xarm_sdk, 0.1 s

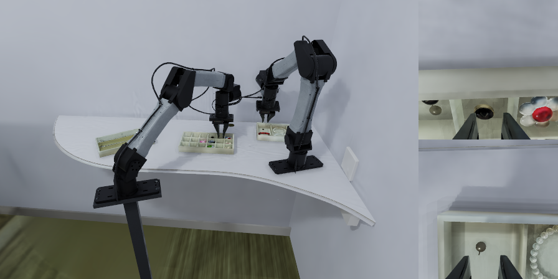R 302 -318 58, 28 -10 -96, -32 -95 1, 20. L 251 -84 33, -9 3 -100, -33 -94 0, 18. Camera -669 202 561, 84 -21 -50, -24 -97 0
right.set_servo_cartesian([301.9, -317.5, 58.1, 179.7, -17.2, -18.6])
right.set_gripper_position(176)
left.set_servo_cartesian([251.2, -83.8, 32.8, 179.8, 5.4, -19.3])
left.set_gripper_position(158)

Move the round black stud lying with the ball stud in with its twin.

right.set_servo_cartesian([302.0, -317.5, 57.9, 179.7, -17.1, -18.6])
right.set_gripper_position(173)
left.set_servo_cartesian([250.1, -82.0, 61.1, 180.3, 5.6, -19.3])
